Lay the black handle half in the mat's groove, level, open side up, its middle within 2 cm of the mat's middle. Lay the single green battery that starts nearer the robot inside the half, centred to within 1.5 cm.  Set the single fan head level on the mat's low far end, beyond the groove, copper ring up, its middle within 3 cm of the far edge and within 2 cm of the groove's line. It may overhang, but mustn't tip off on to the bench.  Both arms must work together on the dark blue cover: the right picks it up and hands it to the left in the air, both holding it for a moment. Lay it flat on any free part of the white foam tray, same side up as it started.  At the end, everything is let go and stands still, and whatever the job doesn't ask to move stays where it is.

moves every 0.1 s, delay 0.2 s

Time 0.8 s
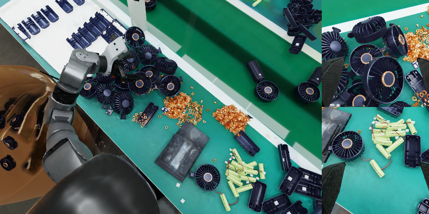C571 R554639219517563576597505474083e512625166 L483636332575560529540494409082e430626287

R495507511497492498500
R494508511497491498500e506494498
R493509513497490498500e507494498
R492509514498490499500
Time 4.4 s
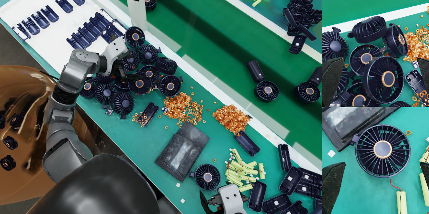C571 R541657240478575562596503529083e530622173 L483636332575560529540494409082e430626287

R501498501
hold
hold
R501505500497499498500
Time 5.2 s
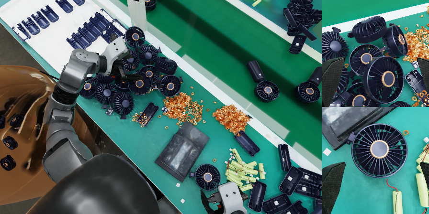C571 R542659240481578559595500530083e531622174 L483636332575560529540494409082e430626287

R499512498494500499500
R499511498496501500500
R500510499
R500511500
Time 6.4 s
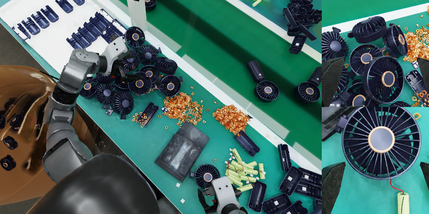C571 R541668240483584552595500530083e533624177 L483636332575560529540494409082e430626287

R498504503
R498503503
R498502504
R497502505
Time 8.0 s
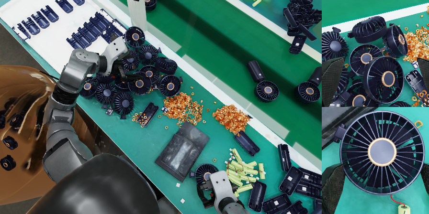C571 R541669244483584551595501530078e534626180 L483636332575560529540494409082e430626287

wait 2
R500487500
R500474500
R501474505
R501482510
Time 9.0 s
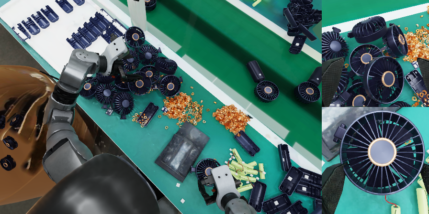C571 R540661248483584552595500531078e538625185 L483636332575560529540494409082e430626287

R498497511
R499500513
R499501515
R500502514
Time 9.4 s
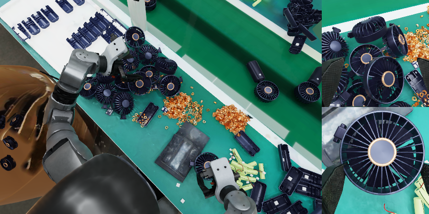C571 R539658253483584552595500531078e540626190 L483636332575560529540494409082e430626287

R500502514
R500502515
R501502515
R503501513
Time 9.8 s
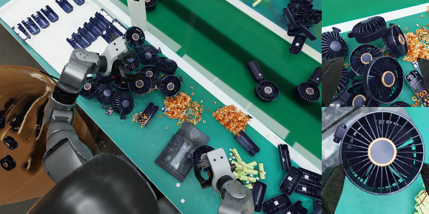C571 R537659259481584551595501532078e542627197 L483636332575560529540494409082e430626287

R503501513
R503500514
R502500516
R502500516
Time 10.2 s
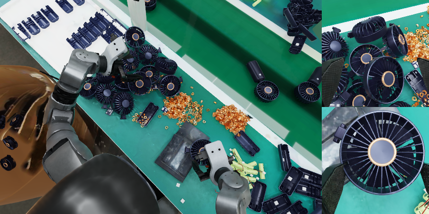C571 R536659264481584551595502532078e542628203 L483636332575560529540494409082e430626287

R502500517
R502500517e503495515
R503500517e503494515
R500500513
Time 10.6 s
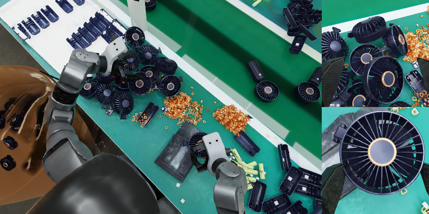C571 R535659269482584551595501531078e542628209 L483636332575560529540494409082e430626287

R499500515
R500499516
R500498518
R502498516
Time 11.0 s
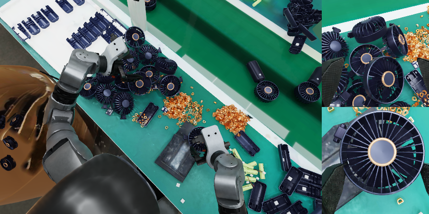C571 R535660274482585550595501531078e543627213 L483636332575560529540494409082e430626287

R502498515
R503498514
R503498510
R504499509
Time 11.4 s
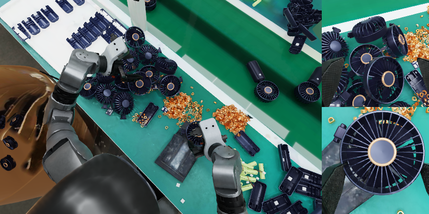C571 R533660279481585550595502531078e542626218 L483636332575560529540494409082e430626287

R503501509
R503501511
R503501510e502494505
R504499508e504493503
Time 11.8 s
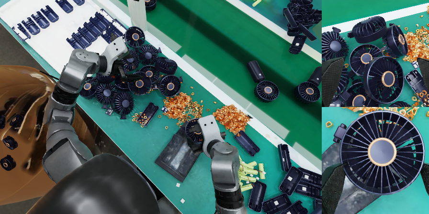C571 R533661281481585549595503531078e541626220 L483636332575560529540494409082e430626287

R501501505
R501502503
R503502503
R503502502
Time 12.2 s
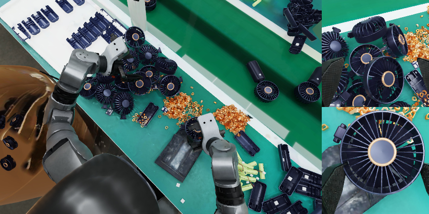C571 R533662283483585550595501531077e542626221 L483636332575560529540494409082e430626287

R503503502
R503502502
R503502503
R502502503
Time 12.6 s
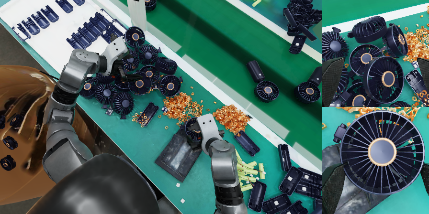C571 R533664283482585550595501531077e541626221 L483636332575560529540494409082e430626287

R503503502
R503503502
R503503503
R503503503
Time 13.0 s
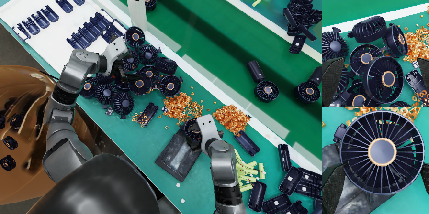C571 R533666283482585550595502531077e541627220 L483636332575560529540494409082e430626287

R503501503
R503499503
R503498503
R503498502
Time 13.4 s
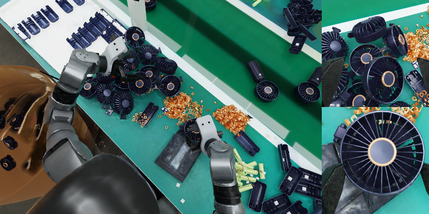C571 R533667283482585550595502531077e541627220 L483636332575560529540494409082e430626287

R503498502
R503498502
R503498502
R503498502
R502498502
R501498501
R500498501
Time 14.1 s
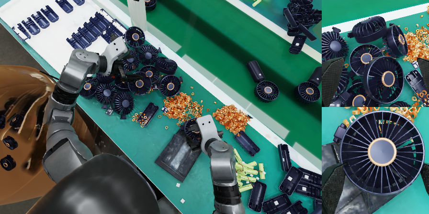C571 R534667283483585550595501531077e541627220 L483636332575560529540494409082e430626287

hold
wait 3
R499500500500500500514
R499500500500500500505
hold
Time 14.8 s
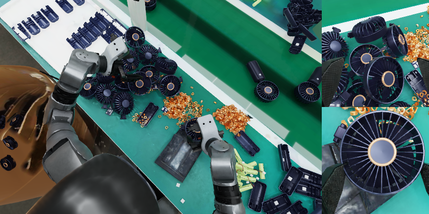C571 R534667283483585550595501530078e541627220 L483636332575560529540494409082e430626287

hold
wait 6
R502497495
R503493490
R504491487501500501500
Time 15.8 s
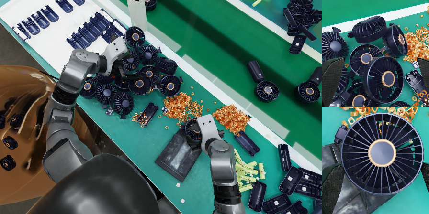C571 R534667284484585551595500530081e541627220 L483636332575560529540494409082e430626287

R503493488
R503494488 L500500500500500500492
R504494486501500501500 L500500500500500500492
R506494483502500501500 L500500500500500500495
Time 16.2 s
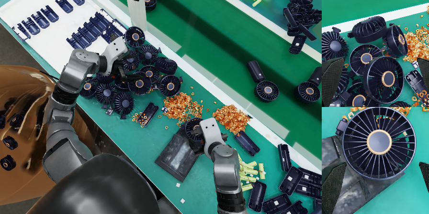C571 R536664280484584552595499530081e542626216 L483636332575560529540494409081e430626287

R505494484
R504493485503499502500
R503493488503499502500
R505496487502500501485 L500500500500500500495
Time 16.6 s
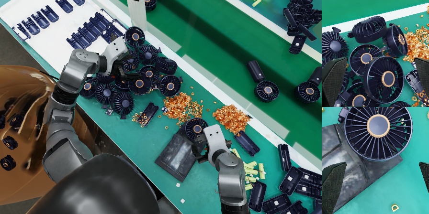C571 R537662275483583553595500530081e544626211 L483636332575560529540494409075e430626287

R505499486502500501485 L500500500500500500495
R506501484501500501491
R506501484
R505500485
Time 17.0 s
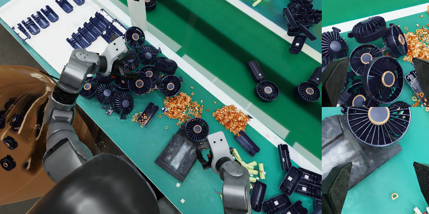C571 R539661270482582555595500531067e544625205 L483636332575560529540494409071e430626287

R506501484502500501500
R506501484
R506501485
R506500486502500500488 L500500500500500500495
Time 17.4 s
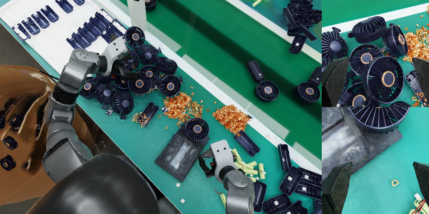C571 R541662265481581556595501531067e544624198 L483636332575560529540494409071e430626287

R506500485502500500488 L500500500500500500495e496496500
R507500484502500500493 Le496496500
R507500484
R507500484
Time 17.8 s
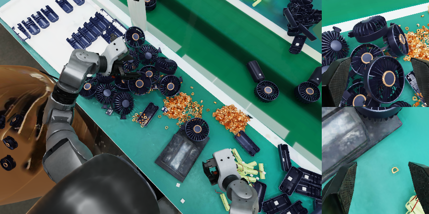C571 R542662259481580557595500531056e543623192 L483636332574561529541494409067e430626287

R507500483501500501500
R507501483
R507501485
R508501485501500500487 L500499500500500500495
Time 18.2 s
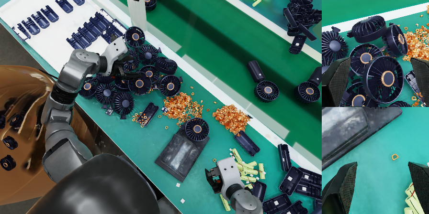C571 R544662254480579558595501532056e541621186 L483636332575560528540493409067e429625287

R508501483501500500487 L500500500500500500495
R509502482501500500493
R510501482
R510501482501501499500
